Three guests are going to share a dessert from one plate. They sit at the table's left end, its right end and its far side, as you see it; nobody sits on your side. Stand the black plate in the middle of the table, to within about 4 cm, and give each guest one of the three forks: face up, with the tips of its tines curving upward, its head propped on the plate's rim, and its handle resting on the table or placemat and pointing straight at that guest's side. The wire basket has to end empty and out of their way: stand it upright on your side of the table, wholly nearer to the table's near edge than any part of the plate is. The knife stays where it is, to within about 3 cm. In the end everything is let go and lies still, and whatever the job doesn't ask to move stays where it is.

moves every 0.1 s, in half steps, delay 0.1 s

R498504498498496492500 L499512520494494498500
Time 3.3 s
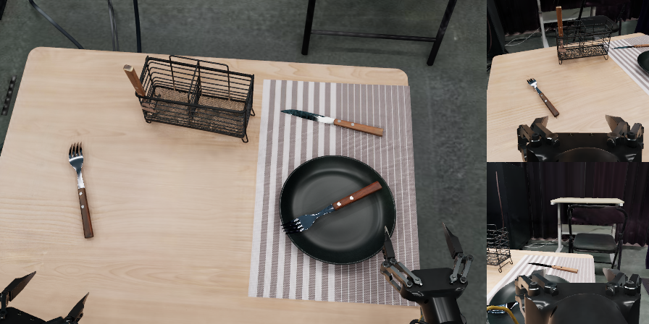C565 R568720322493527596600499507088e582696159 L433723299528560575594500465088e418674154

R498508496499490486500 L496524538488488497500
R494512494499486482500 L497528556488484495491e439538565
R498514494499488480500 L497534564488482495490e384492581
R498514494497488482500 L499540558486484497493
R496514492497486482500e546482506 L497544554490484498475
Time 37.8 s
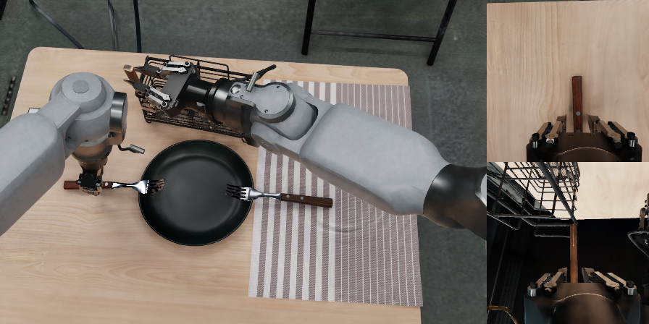C565 R452710384416529546456513411017e580655295 L433757351484599502507499600031e397665276

R500500502500500500490
R500500502500500500490
R500500502500500500490
R508482504
R518462507
R524440509e532482496
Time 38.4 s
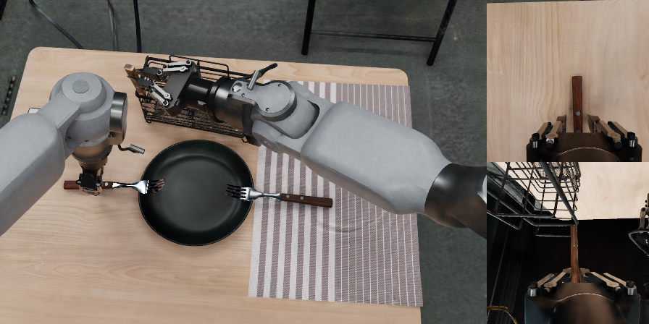C565 R453709385416530546456513411011e581654295 L433757351484599502507499600031e397665276

R522430507e532480496
R512414503
R508400502
R502398498
R502406498
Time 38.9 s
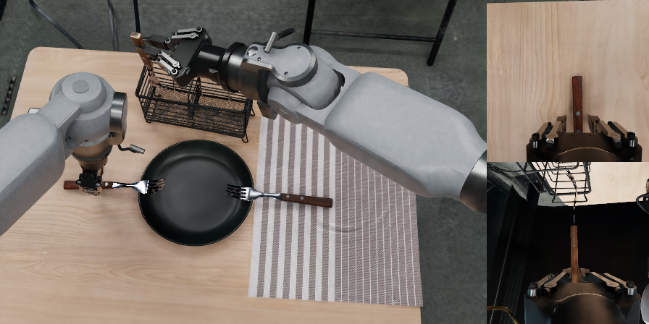C565 R458689387416530546456513411011e588646295 L433757351484599502507499600031e397665276

R498430496
R498448498
R500476498
R500490498
hold
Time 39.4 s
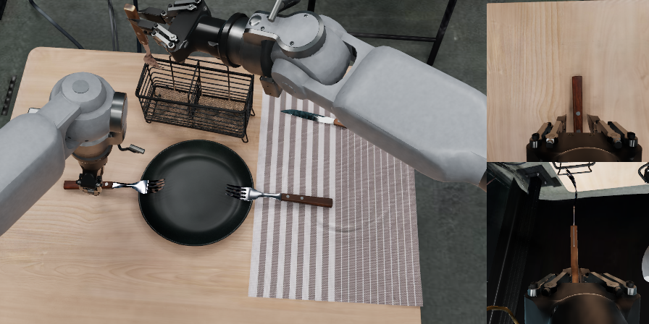C565 R458676387416529546456514411011e591640294 L433757351484599502507499600031e397664276

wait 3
R514494497496500508490 L504474500
R528486493489500516490 L508450500
R542484492485498521490 L516430509506508502500
R545480488483498523490 L522426511510514506500
R536488494487500517490 L520446507508512504500
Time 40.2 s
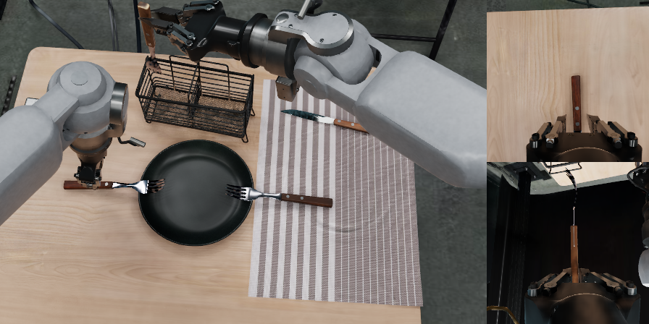C565 R466673385412522542456498410011e597643291 L435745351483598505511497599031e395661276

R539484490487498519490 L518470509512520507500
R549476482481496527490 L518484509518528511500
R565478487479498531490 L528488507518534511500
R561480485479496531490 L528490507518534511500
R557484481479496531490 L524492509520534511500
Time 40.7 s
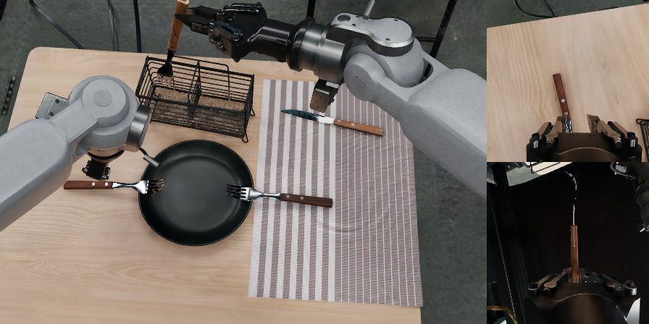C565 R479667380407507537463473411011e606649284 L440740355478595524535484593031e393657275

R561486483479496531490 L526494505518534511500
R559490479479494531490 L526496503516532511500e486482493
R557492481477496531490 L526494505518532511500e488480493
R557496481477496531490 L522488509518534511500
R555500475479494531490 L526490509516534511500
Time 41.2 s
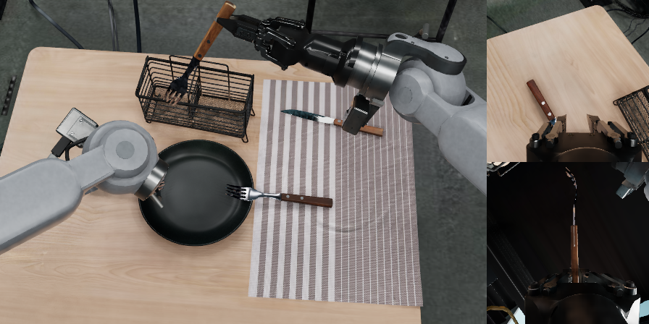C565 R494663375407486533479446418011e614657276 L447738358480586546562474574031e390654273

R553504472479492531490 L526488511516534511500
R553508472479492529490 L528486509516534511500
R549514470479494529490e512544465 L526484511513534513500
R546518466479492531490e508546464 L527484513511534513500
R540520466478492533490 L527480517511534513500
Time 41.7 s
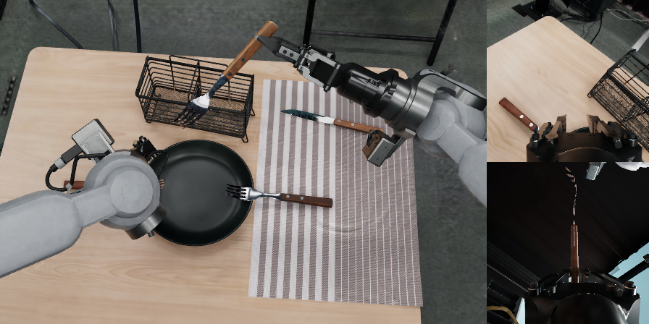C565 R507664366411466530504428430011e617666268 L454734362489577563584473548031e387652270

R537524472479494531490 L525478517511534513500
R533526474479496529490 L527474519509536512505
R529528475477496529490 L527472521505536514505
R525526477477496531490 L529466525505534514505
R521528479477498531490 L531464529507534514500e500494502
